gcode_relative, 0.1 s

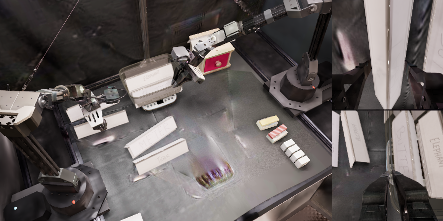R 198 -9 117, 3 71 -71, 100 -4 0, 3. L 234 291 19, -1 -18 -98, 100 -8 0, 55. Camera -388 331 928, 50 -26 -82, -46 -89 0

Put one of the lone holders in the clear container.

T1 G91 G1 X0.0 Y0.0 Z0.0 A0.0 B0.0 C0.0 S0.0
T2 G91 G1 X-0.6 Y0.3 Z6.0 A0.0 B0.0 C0.0 S14.0
